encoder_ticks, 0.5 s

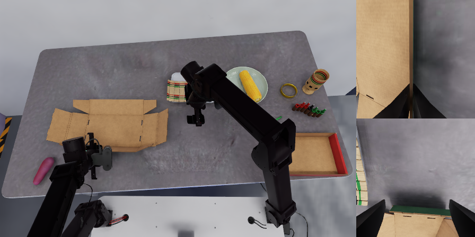R joints 34 122 114 -71 -12 122, 358 -20 132, 1 28 -96, -100 -4 -2, 71. L joints 10 57 25 -26 6 101, 243 333 52, 52 -2 -85, -85 4 -52, 3. Camera 0 -14 878, 41 4 -91, -2 -100 -5
2439,3440,3348,1235,1914,3440,71,2164,2692,2333,1755,2115,3199,3

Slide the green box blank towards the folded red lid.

2465,3496,3423,1218,1930,3521,74,1932,2512,2273,1630,1994,2996,0
